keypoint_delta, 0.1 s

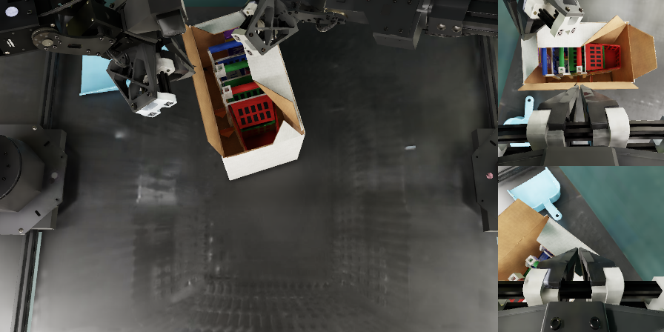R -20 609 405, -59 70 39, 56 1 83, 0. L -105 552 278, 55 82 15, 26 0 -97, 0. Camera 802, -3 97 24, 100 3 0

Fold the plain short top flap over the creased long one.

R495520482501501498500501498 L474515489500499500500499500
